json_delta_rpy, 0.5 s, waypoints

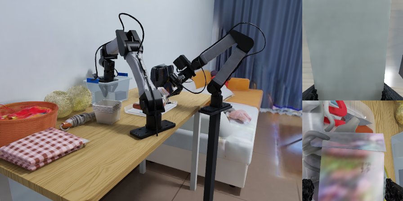R 200 -33 91, 28 78 -56, 72 22 66, 70. L 463 164 57, 12 4 -99, 32 -95 0, 48. Camera -598 780 349, 72 -64 -26, -67 -75 0

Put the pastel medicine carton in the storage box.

{"right": {"position": {"x": -0.1, "y": 0.1, "z": 0.1}, "grip": 0.60}, "left": {"grip": 0.46}}
